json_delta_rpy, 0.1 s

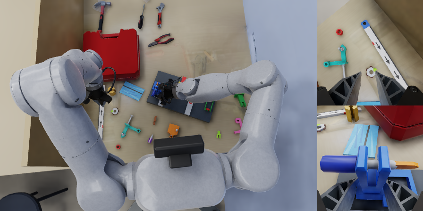R 411 23 44, 31 65 -69, 91 -42 1, 32. L 329 275 179, -27 5 -96, 58 80 -12, 21. Camera 22 50 1057, 30 -3 -95, -10 -99 0

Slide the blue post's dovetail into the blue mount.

{"right": {"position": {"x": 2.0, "y": -1.2, "z": 0.1}, "grip": 0.38}, "left": {"grip": 0.26}}
